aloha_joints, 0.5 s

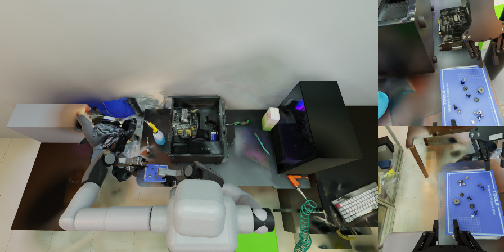R joints 14 7 -60 -105 -6 58 43, 195 214 90, -9 70 -71, 99 -3 -15, 23. L joints 13 85 20 -90 -28 -25 -58, 298 335 88, 8 -65 -76, -99 3 -13, 23. Camera 33 35 1282, 41 2 -91, 1 -100 -2
[0.233, 1.492, 0.342, -1.576, -0.483, -0.435, -1.007, 0.32, 0.252, 0.117, -1.048, -1.838, -0.106, 1.021, 0.746, 0.33]

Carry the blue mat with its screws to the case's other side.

[0.213, 1.441, 0.347, -1.554, -0.444, -0.430, -1.024, 0.31, 0.244, 0.119, -1.050, -1.817, -0.108, 0.995, 0.740, 0.31]
